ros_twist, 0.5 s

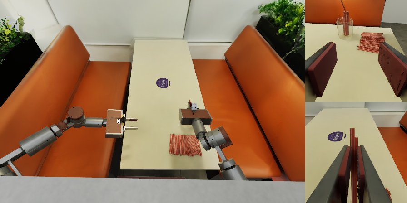R 565 -219 223, 93 0 -37, 0 -100 -1, 6. L 453 98 181, 14 -95 -29, -99 -14 1, 45. Base. Camera 62 0 921, 60 0 -80, 2 -100 1

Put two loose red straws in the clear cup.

right_twist: {linear: {x: 0.003, y: 0.003, z: -0.140}, angular: {x: 0.00, y: -0.01, z: 0.01}}
right_gripper: {position: 0.005}
left_twist: {linear: {x: 0.000, y: 0.000, z: 0.000}, angular: {x: 0.00, y: 0.00, z: 0.00}}
left_gripper: {position: 0.045}
cmd_vel: {linear: {x: 0.000, y: 0.000}, angular: {z: 0.000}}
